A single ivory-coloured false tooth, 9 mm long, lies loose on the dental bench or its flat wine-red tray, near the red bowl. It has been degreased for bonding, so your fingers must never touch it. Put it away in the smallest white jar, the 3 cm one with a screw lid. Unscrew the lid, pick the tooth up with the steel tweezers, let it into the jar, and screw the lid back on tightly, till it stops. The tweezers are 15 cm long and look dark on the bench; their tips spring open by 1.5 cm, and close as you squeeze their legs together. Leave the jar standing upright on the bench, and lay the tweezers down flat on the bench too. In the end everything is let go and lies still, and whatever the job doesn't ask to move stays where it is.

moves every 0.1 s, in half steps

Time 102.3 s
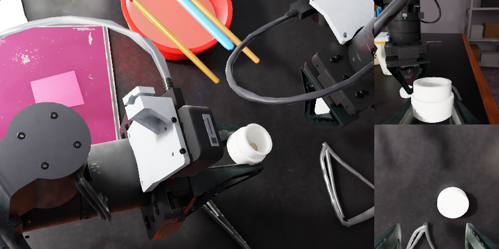C562 R572668340494600502583503556058 L546649317596502529529501404031

R518490527499502490500 L528508496496502498490
R518490525499502490500 L528508498
R520490528499502490500 L528508498498502498490
R518490523499502492500 L524510498
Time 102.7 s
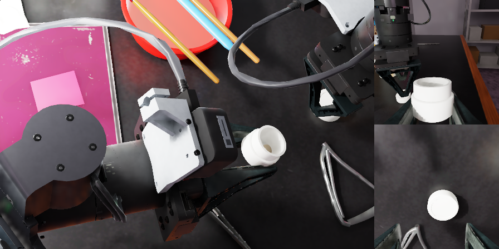C562 R574668343497600500583503556058 L549649317596501528528501404031

R513490519500500494500 L518510497
R509488513502500494500 L514508499
R509488513 L512506499
R509488513 L512506499
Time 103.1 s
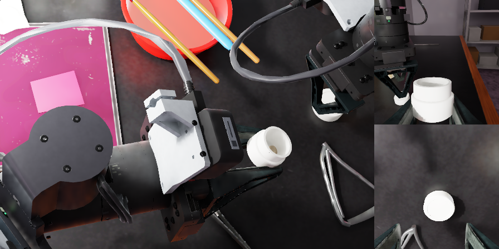C562 R574668343498600500583502555058 L550649317596500528528501404031

R507488513 L508508497
R505492510 L504506498
R504496504
hold
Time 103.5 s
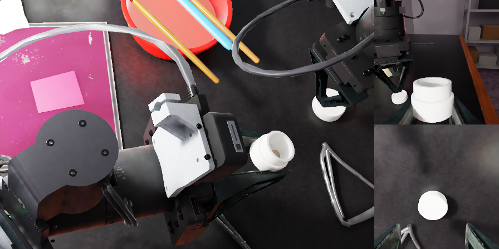C562 R575666344500600501583500555058 L551650316596501528528500404031

hold
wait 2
R500516498
R498530496
R499538492
